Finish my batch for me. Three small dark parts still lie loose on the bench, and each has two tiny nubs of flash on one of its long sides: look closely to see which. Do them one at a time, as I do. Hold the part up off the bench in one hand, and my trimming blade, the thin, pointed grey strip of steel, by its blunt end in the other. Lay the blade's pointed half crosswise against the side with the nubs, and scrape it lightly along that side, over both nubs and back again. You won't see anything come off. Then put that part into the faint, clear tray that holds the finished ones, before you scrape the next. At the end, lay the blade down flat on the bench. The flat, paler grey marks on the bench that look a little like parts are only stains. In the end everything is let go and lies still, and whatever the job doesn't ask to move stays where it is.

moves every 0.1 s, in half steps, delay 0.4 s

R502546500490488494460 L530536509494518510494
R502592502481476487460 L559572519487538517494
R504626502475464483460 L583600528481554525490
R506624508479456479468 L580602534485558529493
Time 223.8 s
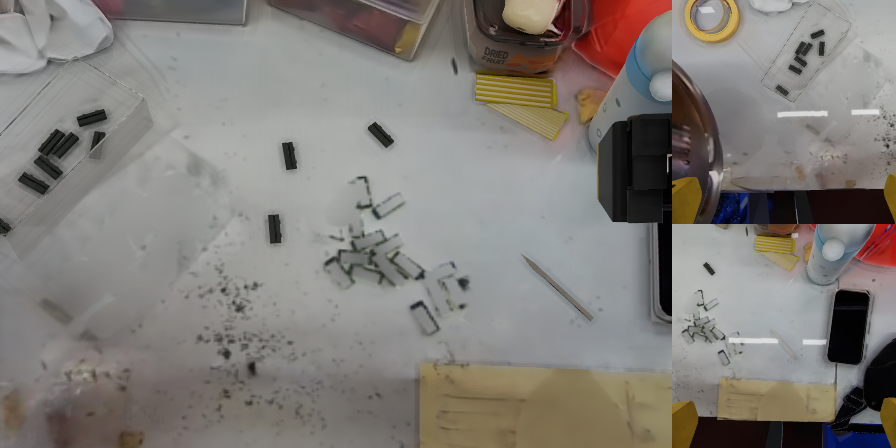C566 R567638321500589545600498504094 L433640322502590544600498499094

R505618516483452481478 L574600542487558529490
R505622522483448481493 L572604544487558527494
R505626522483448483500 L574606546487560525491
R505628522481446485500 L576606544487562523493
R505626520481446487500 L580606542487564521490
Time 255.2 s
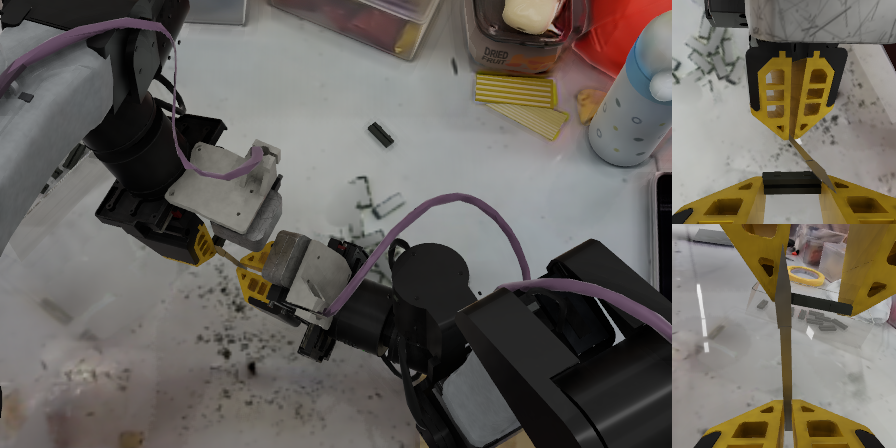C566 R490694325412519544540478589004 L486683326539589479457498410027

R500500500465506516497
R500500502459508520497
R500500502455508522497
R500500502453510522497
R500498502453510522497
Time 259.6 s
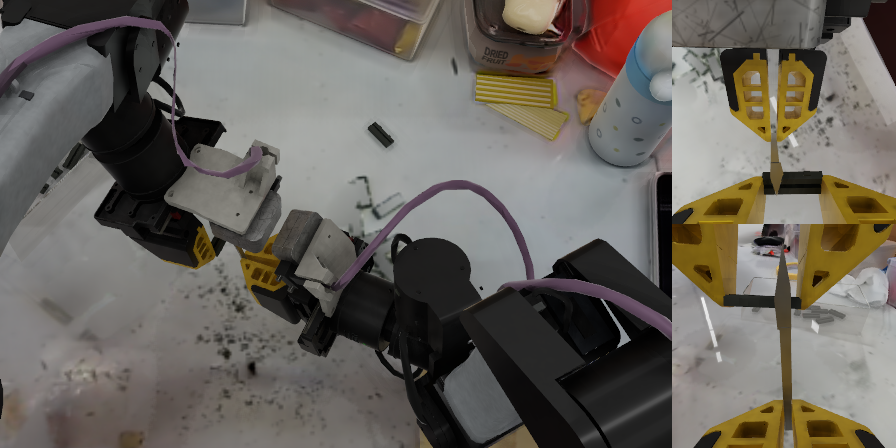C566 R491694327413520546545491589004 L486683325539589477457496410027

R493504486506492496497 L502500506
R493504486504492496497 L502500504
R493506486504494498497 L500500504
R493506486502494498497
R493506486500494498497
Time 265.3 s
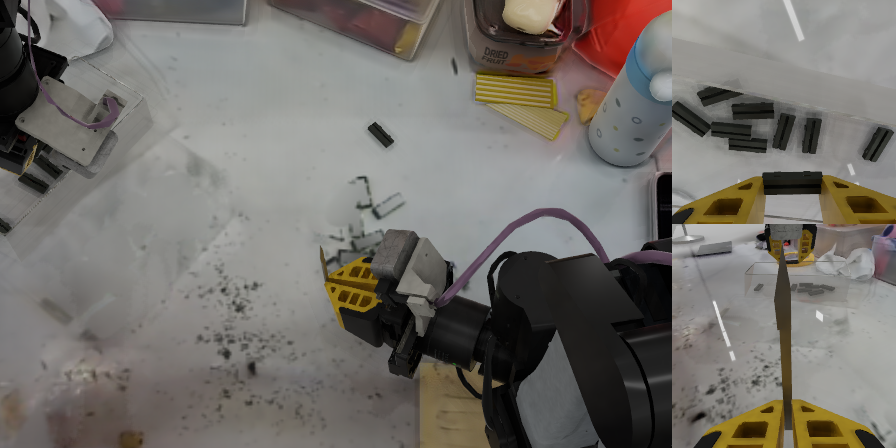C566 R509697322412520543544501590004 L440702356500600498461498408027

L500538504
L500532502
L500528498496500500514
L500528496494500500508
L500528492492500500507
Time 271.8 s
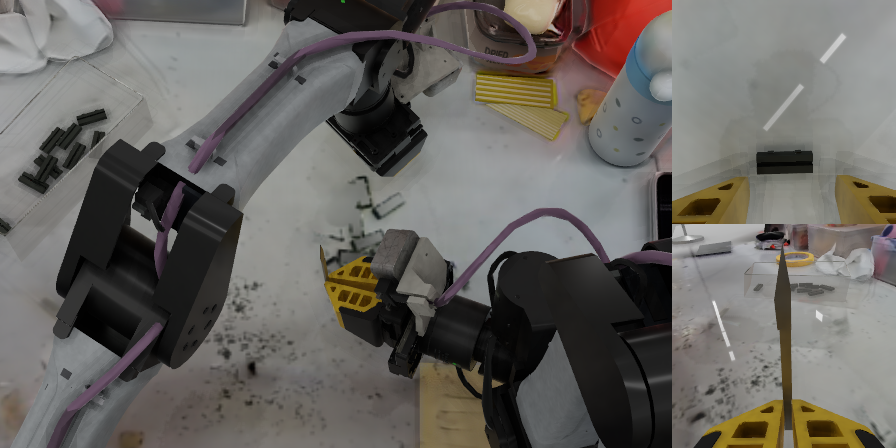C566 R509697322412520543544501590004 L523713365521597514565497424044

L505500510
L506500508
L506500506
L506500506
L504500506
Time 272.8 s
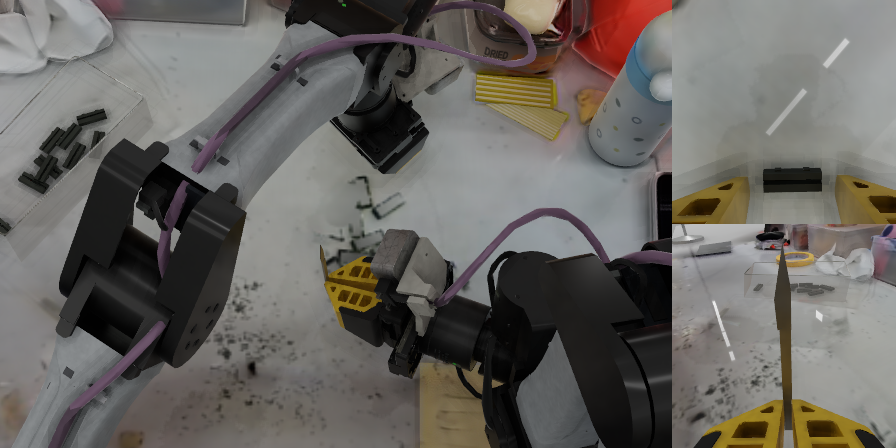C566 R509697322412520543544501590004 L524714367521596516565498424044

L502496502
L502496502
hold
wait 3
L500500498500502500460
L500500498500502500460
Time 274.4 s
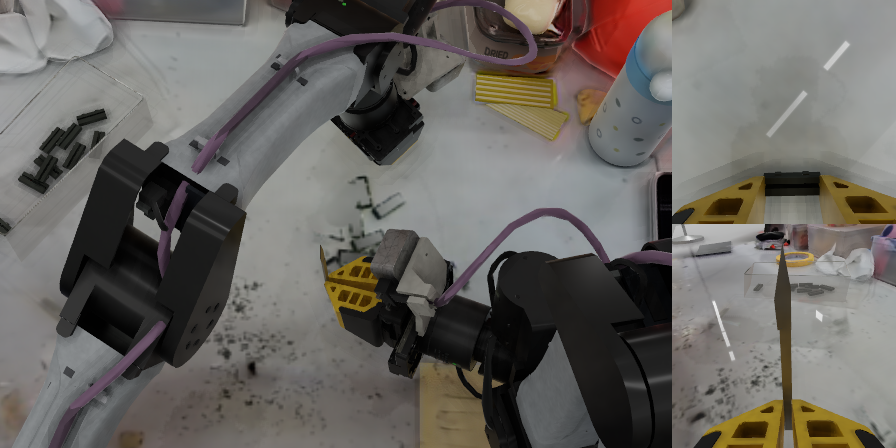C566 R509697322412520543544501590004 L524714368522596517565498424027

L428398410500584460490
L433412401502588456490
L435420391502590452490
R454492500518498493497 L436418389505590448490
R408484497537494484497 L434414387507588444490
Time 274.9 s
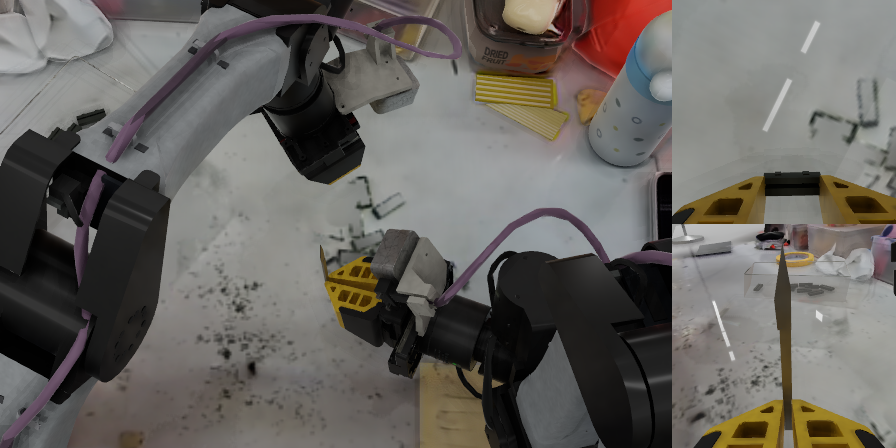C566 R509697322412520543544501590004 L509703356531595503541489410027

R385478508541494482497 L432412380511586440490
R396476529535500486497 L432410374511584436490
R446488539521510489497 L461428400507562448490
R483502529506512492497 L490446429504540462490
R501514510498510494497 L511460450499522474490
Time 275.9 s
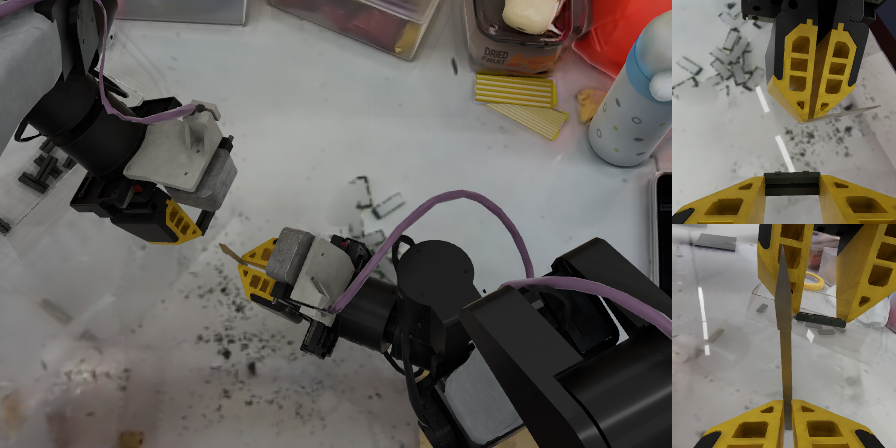C566 R490693325412518543539478589004 L483686331560576473461498408027

R498502498 L502492492
hold
hold
L498504504
L498504504
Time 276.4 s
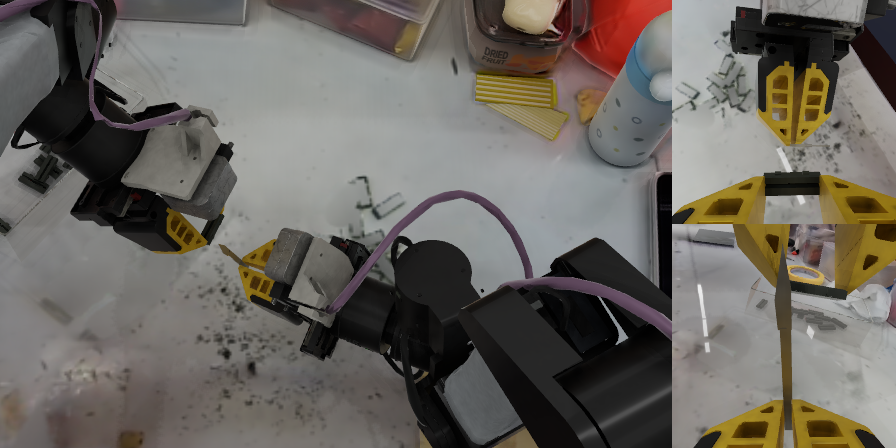C566 R490694325412519543539478589004 L485681327563572471459499409027

L498504504
L500504504
L500504504
L500504504
L498504504
L500504504
L500504504
L500504504
L498504502
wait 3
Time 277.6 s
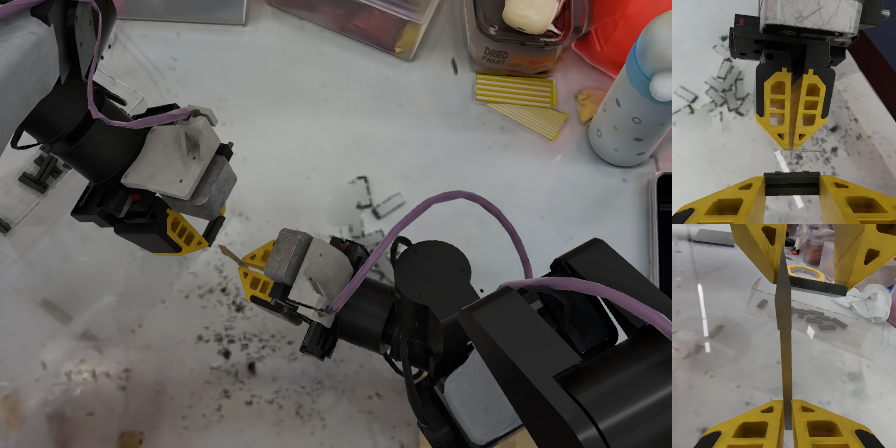C566 R490694325412519543539478589004 L485681327564571470459498409027

L504502498
R500500500502500498497 L510502495502504502490
L508502494
L510500493
L508500492500504502490
L508500492
L508500492
L506500492500504502490
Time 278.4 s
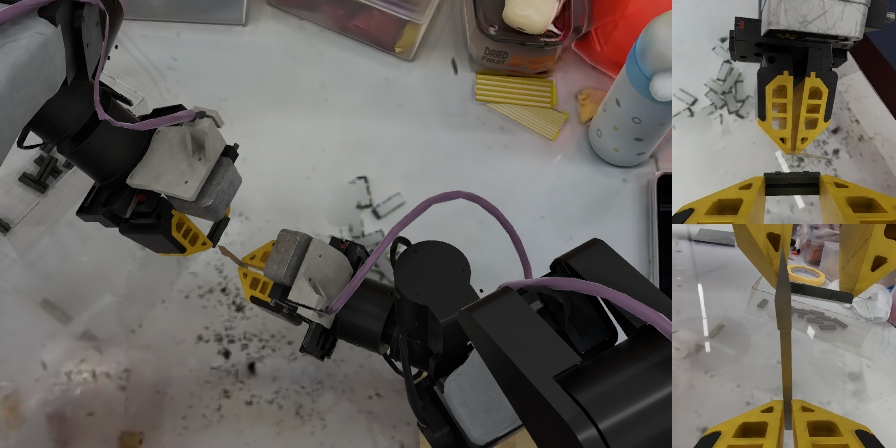C566 R490694325412519543539478589004 L486681327563571469458498409027

L506500492
L508500492
R498496500 L510500491500504500490
R500496500 L510498491
R498496500 L510498491
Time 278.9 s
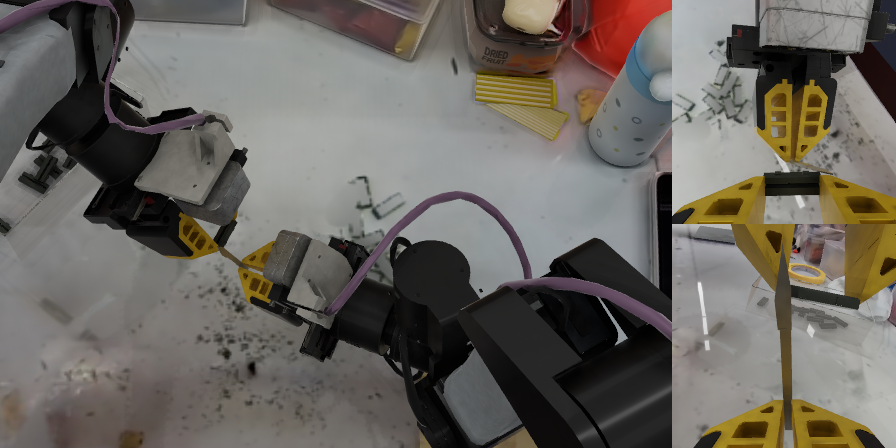C566 R490695325412520543539477589004 L487681326563571468457498410027

R498496500 L510496491
R498496500 L510496491
R500500500 L500500500500500500490
hold
hold
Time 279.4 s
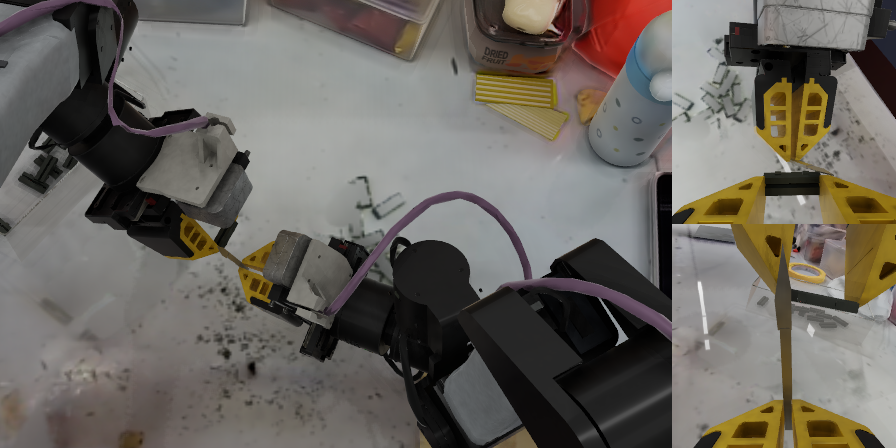C566 R490695325412520543539477589004 L487682326562572468456499410027

hold
L500498498
L500496496498500498490
L500496496
R502504500 L500496496
R502506500486504503497 L500496496
R502506500471506511497 L500496496
R502506500461508516497 L500496496
R500506498455508518497 L500496496
R500506498453508520497 L500496496
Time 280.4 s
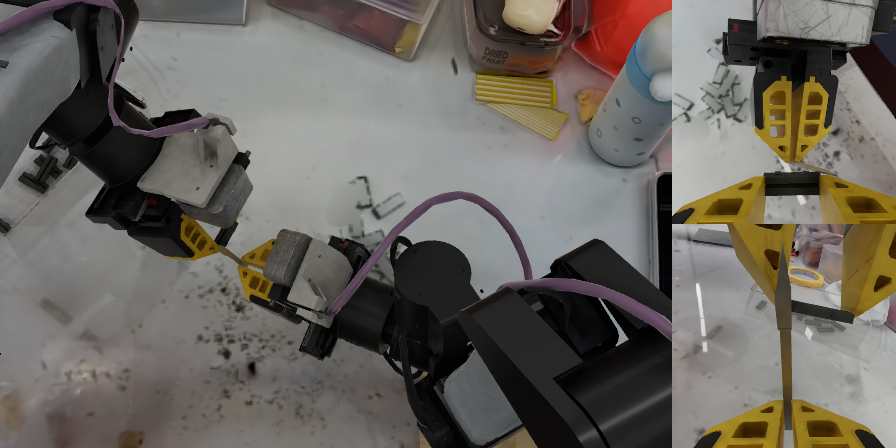C566 R490694325412519544539477589004 L487682326562572468456499410027

R500506498451508522497 L500496498
R500504500451508522497 L500496496
R502504500451510522497 L500496496
R502506500463508516497 L500498498
R502506500475504511497
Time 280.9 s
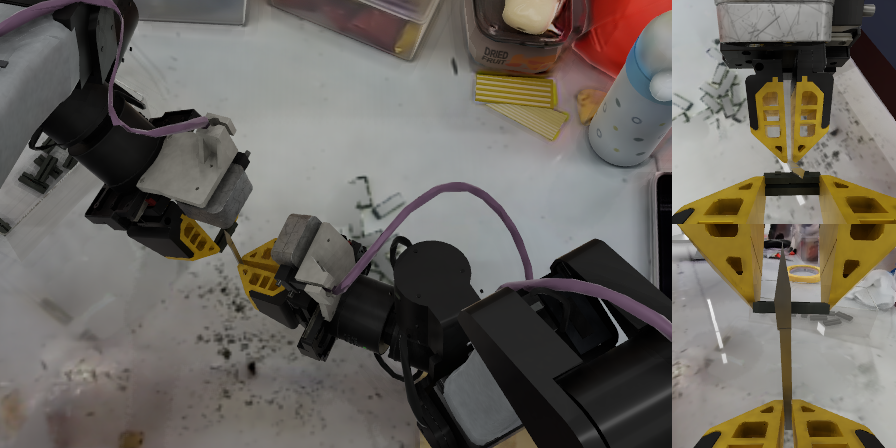C566 R490694325412519543544498590004 L487682326562572468456498410027

R502506500484502505497
R502506500490502501497
R502508502492502502497
R502508502492502500497
R502508500494502500497
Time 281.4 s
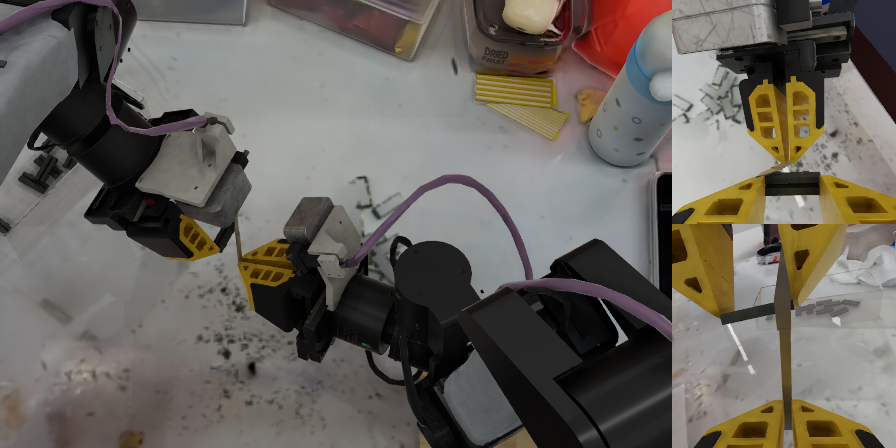C566 R490693325412519543547520586004 L487682326562571468456498410027

R502508500
R502508500
R502508500
R502506500
R502506500
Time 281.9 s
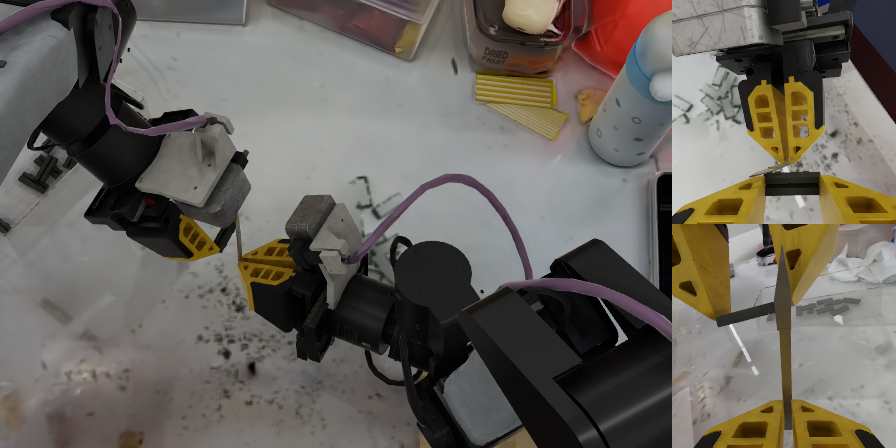C566 R490693325412519543547523585004 L487681326562571468456498410027

R502506500
R502506500
R502506500
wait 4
R500500500512496495497 L502500498
R500500500525494487497
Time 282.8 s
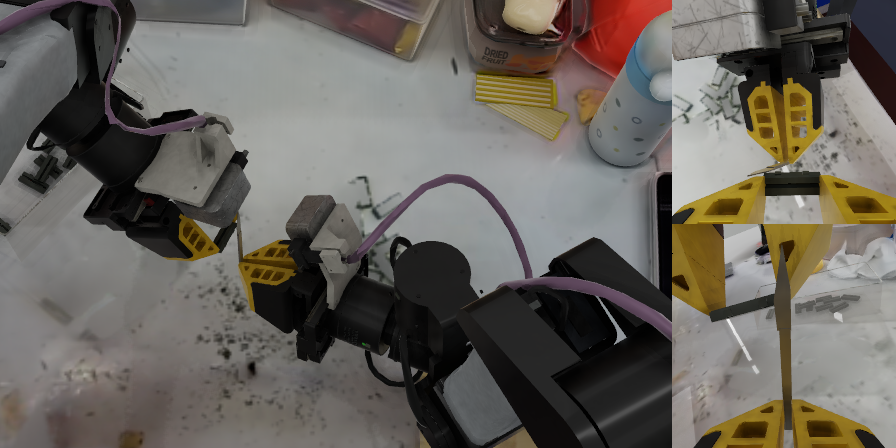C566 R490694325412520543547524585004 L487681326562571468456498410027

R498500498537492482497
R498496498545490480497
R498492500549490480497
R496492498551488479497
R496490498551488479497
R496490498553486479497 L504498502
R496490496541490486497 L504498502
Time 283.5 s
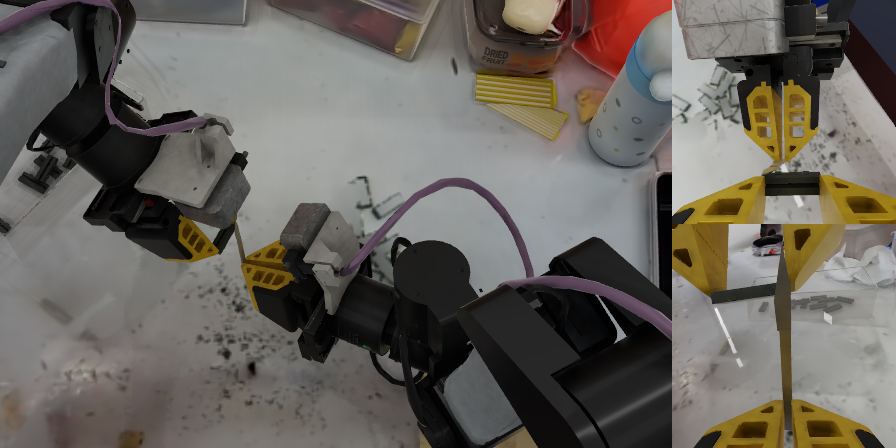C566 R491695325413521544547508588004 L487682325562571467456497410027

R494490496528492491497 L502498502
R494488496518494497497 L502496502
R494488496512494499497 L502498502
R494488496510494501497 L502498502
R494488496510494501497 L502498502
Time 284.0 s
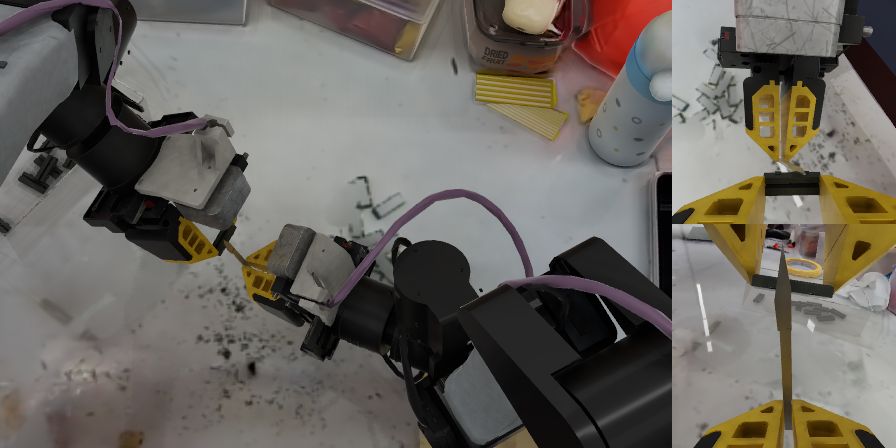C566 R491696326413521545542482589004 L487682325562572467456497410027

R494488496508494500497 L502498502
R494488496506496502497
R494488496504496502497
R494488496
R496490498
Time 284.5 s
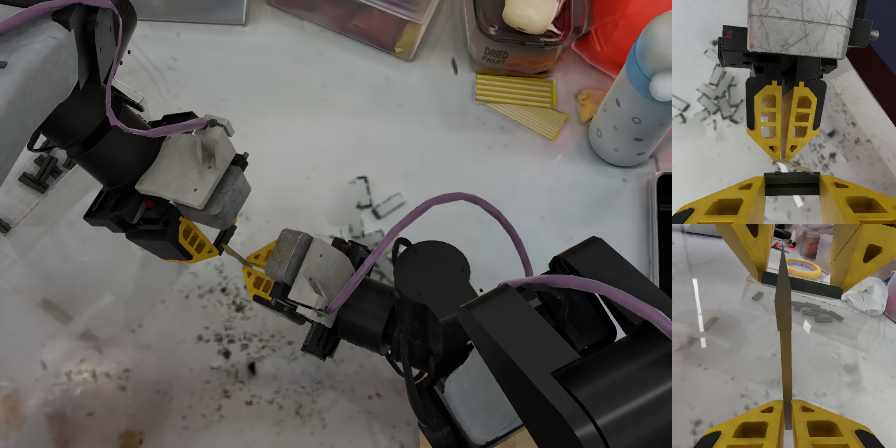C566 R491696326413521545540477588004 L487682325562571467456497410027

R496490498500498504497 L500498502
R496490500
R498492500
R498492502
R498494502
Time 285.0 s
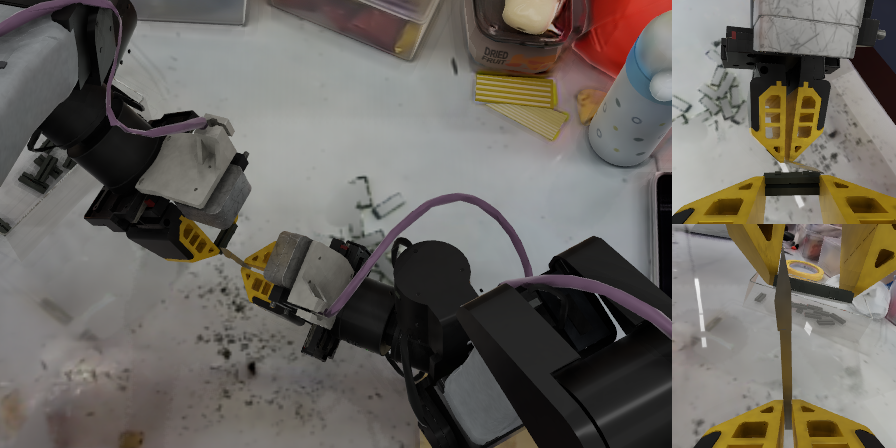C566 R491695325413521544539476589004 L487682325562571468456498410027

R500494502
R500494502
R500494502
R500496504
hold
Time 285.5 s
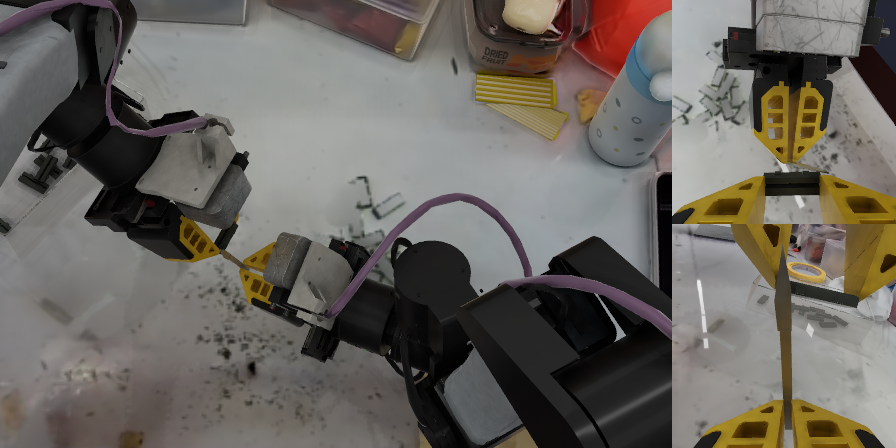C566 R490695325412520543538476589004 L487682325562571468456498410027

hold
hold
hold
R514502495490504503497 L486502505498496502490
R527500487482506507497 L475502511498490502490
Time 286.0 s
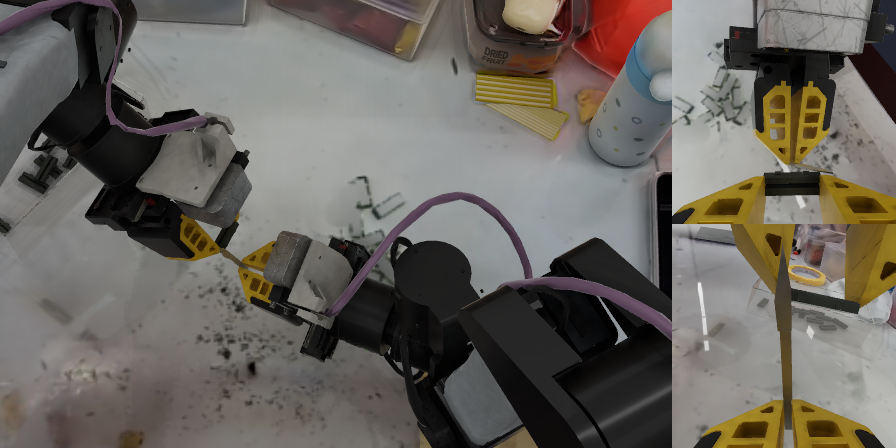C566 R490694325412519543539477589004 L487681326563571468456499410027

R567500477462510506497 L444518539505490516490
R604502469444512505497 L417534566512492535490
R631518479435514481497 L392550587520494549490
R633544477426510458497 L379570590517498561490
R632576469417506440497 L374582586515498567490
R642600459408504427497 L369582590517498569490
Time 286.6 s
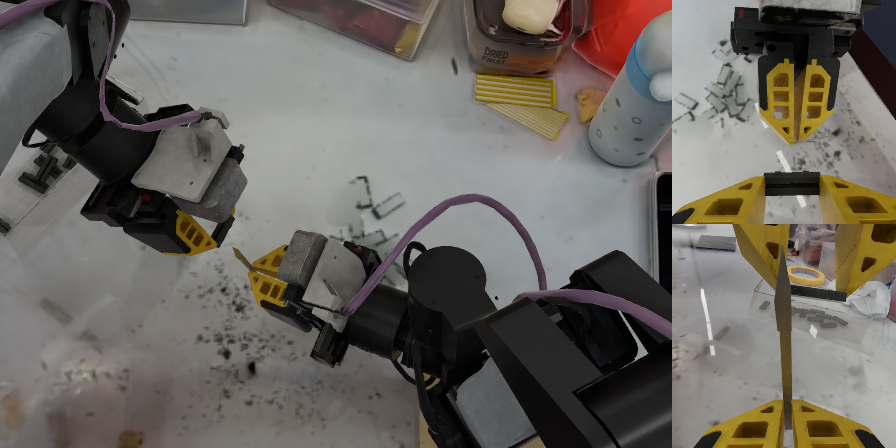C566 R495692324413519544542485589004 L485680328562573471458500409027

R667606452402508417497 L365578591520498571490
R687596445402512411497 L363576595522498571490
R697582438405514405497 L361576597522496571490
R702578428403514403497 L359578601523496569490
R696586418401516403497 L390560573515496553490
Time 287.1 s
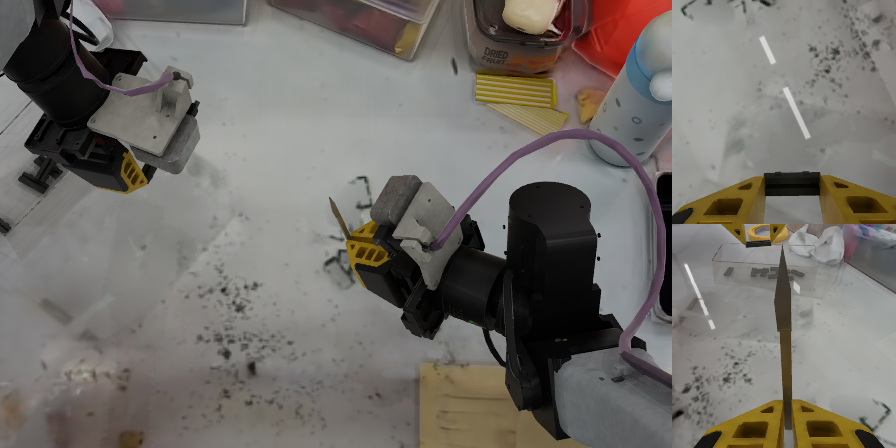C566 R515689329423543547551498586003 L468688345539591484459501409027

R681590407402516409497 L420544546510496537490
R659592404412516417497 L447526521505498524490
R652584416422516420497 L459520516503498516490
R611558434445512443497 L465520512501498514490
R569532443462506464497 L467520512501498512490
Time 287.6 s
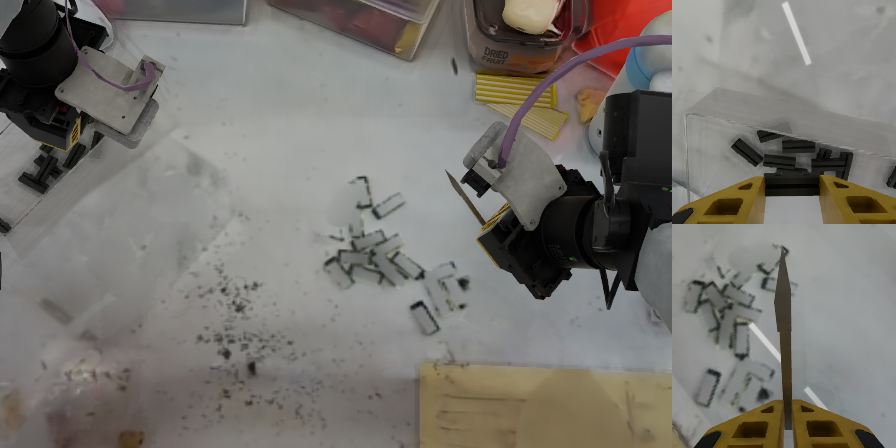C566 R548696333463587533566499575003 L451697360508600496460500408027

R534514452473502483497 L472520509499498510490
R518510459478500493497 L480516507500500508490
R512508463480500497497 L490510503
R508510462480500499497
R506510466482500501497
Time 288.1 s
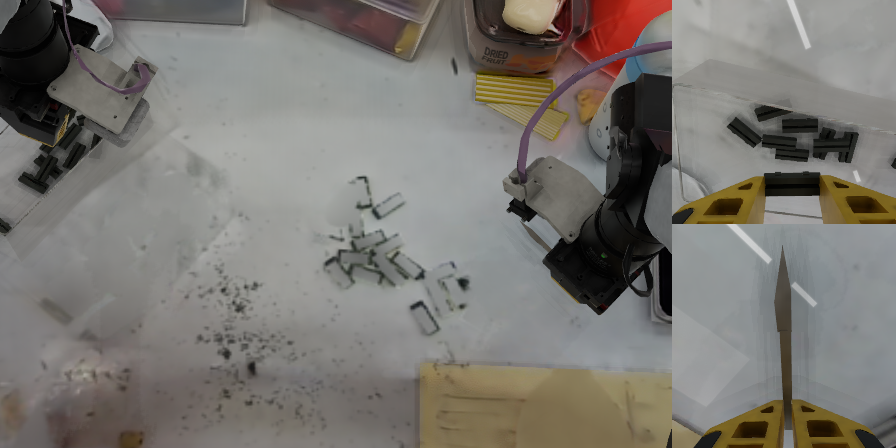C566 R568707327500600507571495570004 L447699362502600498461499408027

R503508474486500501497
R499506482490498501497 L504498498
R498502492 L502498498
hold
hold
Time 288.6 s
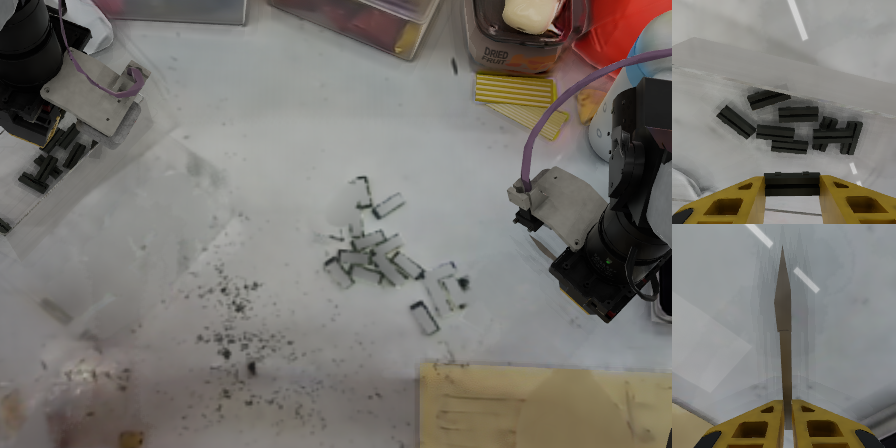C566 R570707324503600501572497570004 L444701363499600498461498408027

hold
hold
hold
hold
hold
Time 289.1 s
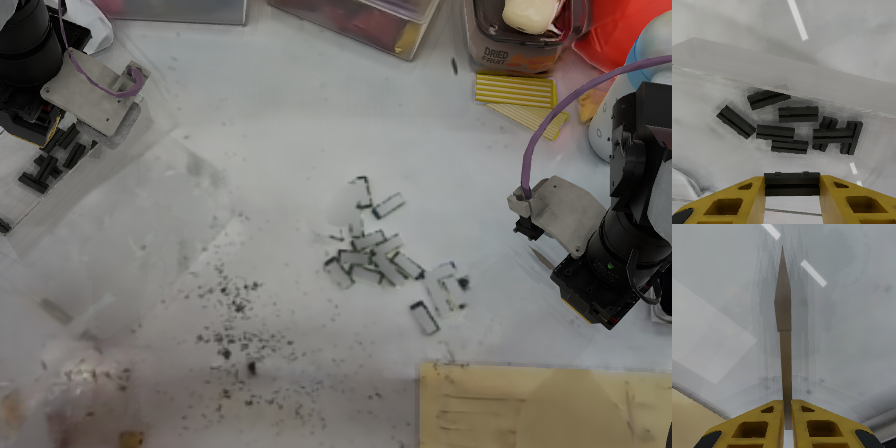C566 R570708322503600498571500570004 L444701363499600498461497408027

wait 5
R498518502 L504514502
R498534502 L508530506
R498540500 L506550506
R498538494 L504570502
R498524492 L502576498
R498514494 L502568502
R498510492 L502544506
R497510490 L502528506
R497510488 L502520502500498498514
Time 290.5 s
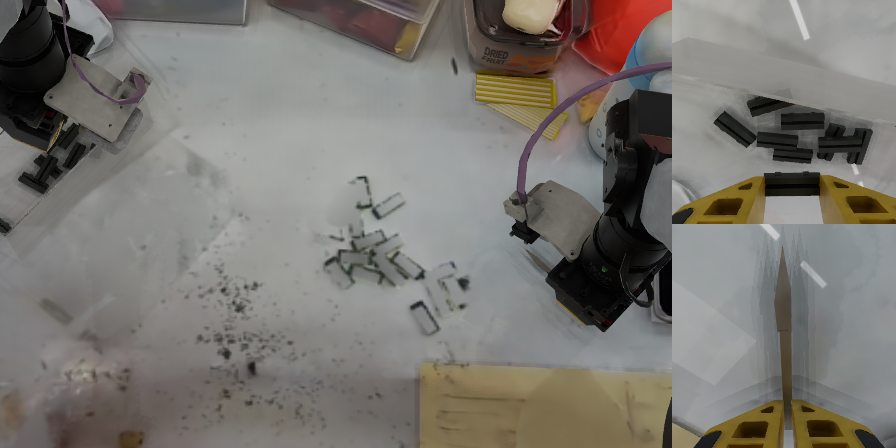C566 R570712323503600498571499570004 L445705363499600498461498408027

R497508488 L502520498498498498508
R498504492 L502520496498498498507
L502520496
L502518496
L500512498
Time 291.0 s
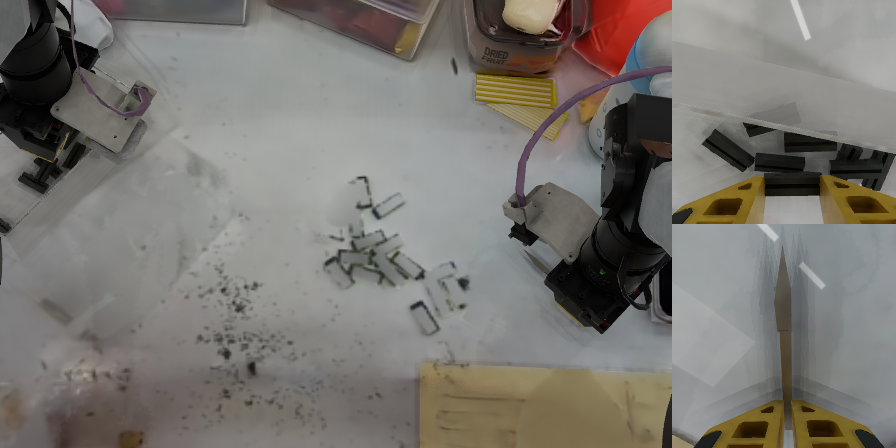C566 R570713323503600498571499570004 L445709364499600499461498408032

L500506498
R500500498500502500517 L500476498
R500500498500502500517 L500448498
R500500498500502500513 L500422500
L500402502
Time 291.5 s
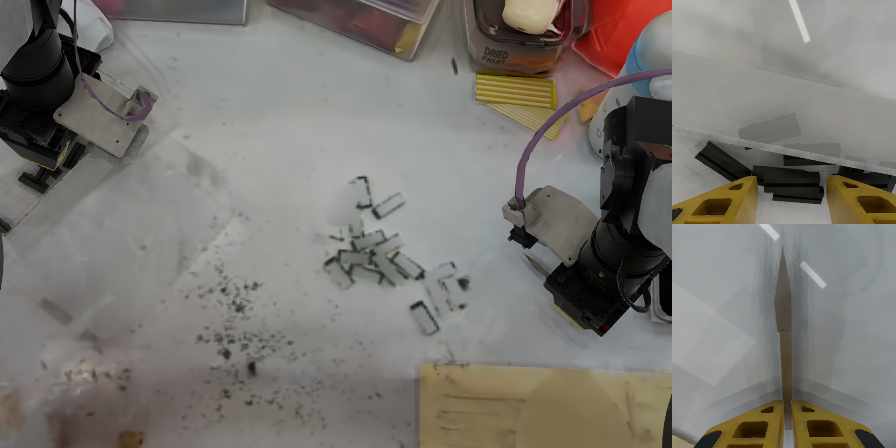C566 R570714323503600498571499570004 L445712363500600498461498408035

R502470504502500498506 L500396492
R502440504502500498506 L499396480
R504402504502502498521 L498396458498500500510
R505366512506502498518 L497390442500498500510
R505376510506502498527 L499406450502500500505
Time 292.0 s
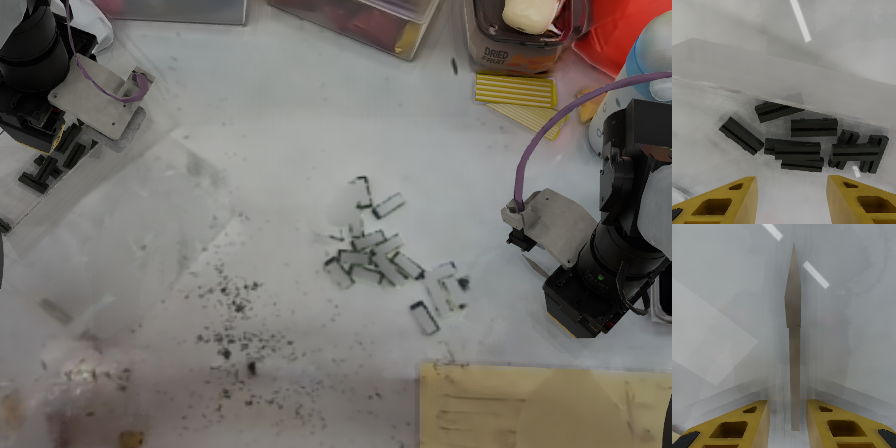C566 R569714322502600497571501570020 L445704365500600498461499408035

R502404496500500498518 L500430464
R501436484494500500509 L501460480
R501450486 L501478486
R502452494 L499478490
R502454502 L499476490
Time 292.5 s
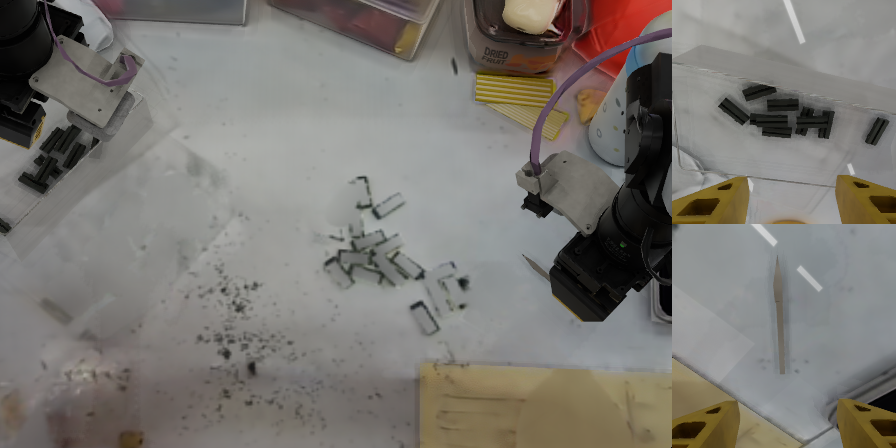C566 R570698324502600500571498570054 L445691359500600497461498408044

R504454504 L498478492
R504454506506502496500 L500478496
R504452506508500496500 L500484498
R504456506508500496500 L500492500
R504460506508500496500
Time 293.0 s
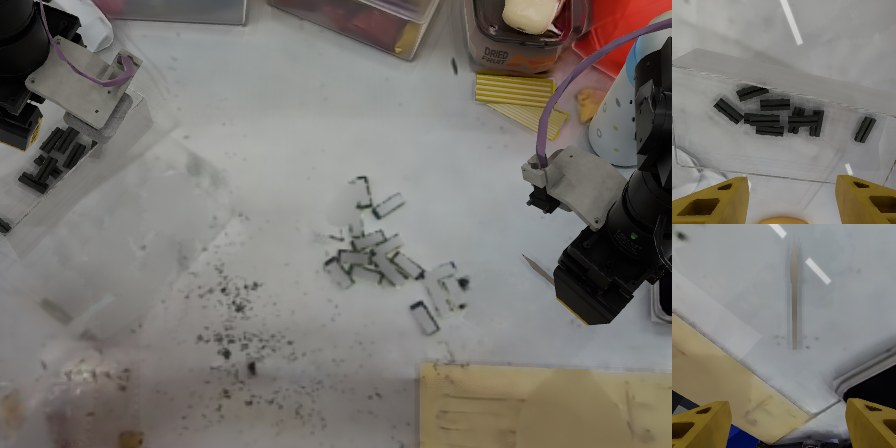C566 R569693322501600495571502570059 L445689358500600496461496408044

R504466506506502496500
R504470506506502498500
R506470508506502496500
R505472510508502496500
R504476508508500496500
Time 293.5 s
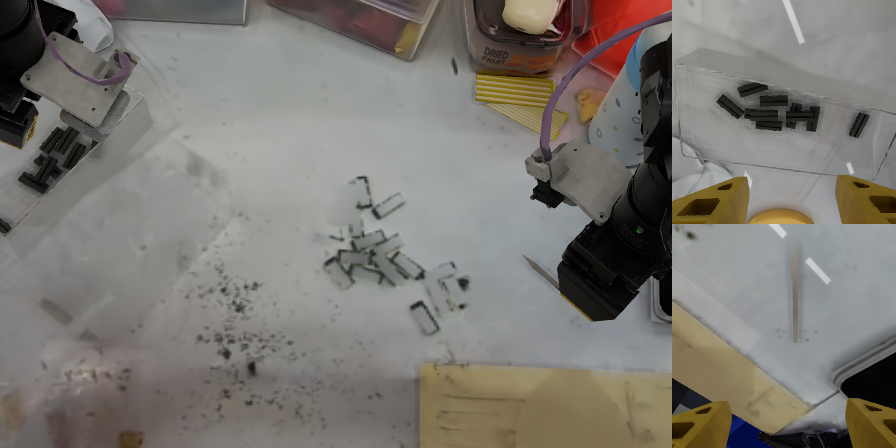C566 R569690322501600495571502570059 L445687357500600497461498408044

R504486502
R504494500
hold
hold
hold
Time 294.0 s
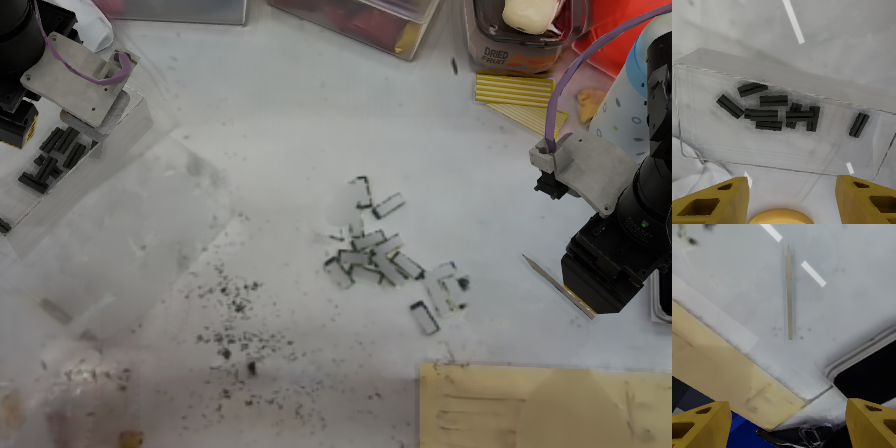C566 R569687322502600498571500570059 L445687357500600497461498408044

hold
hold
hold
hold
hold
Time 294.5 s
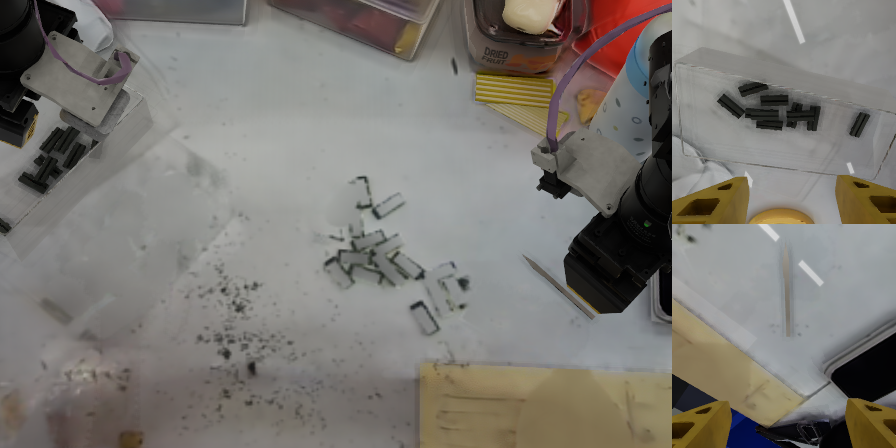C566 R570686322503600499571499570059 L445686357500600498461498408044

hold
hold
hold
hold
hold
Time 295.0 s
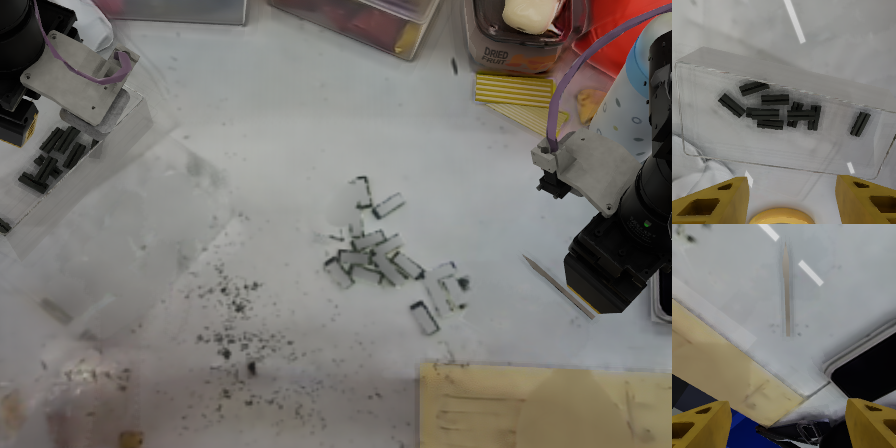C566 R570686322503600499571499570059 L445686357500600498461498408044

hold
hold
hold
hold
hold
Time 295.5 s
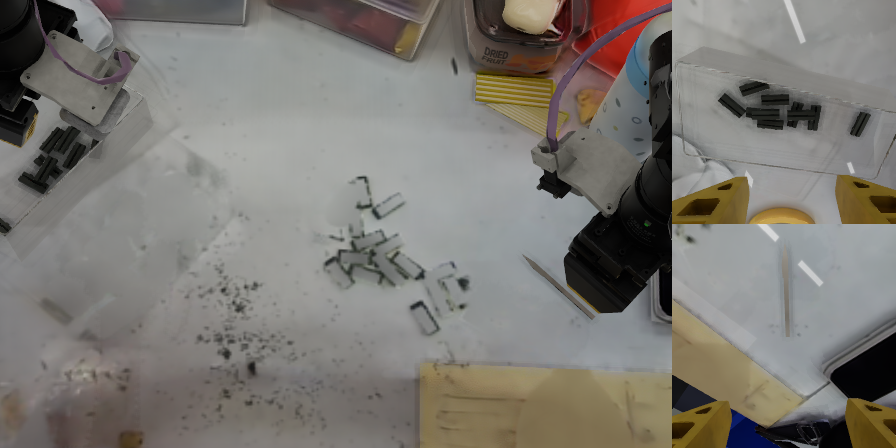C566 R570686322503600499571499570059 L445686357500600498461498408044

done
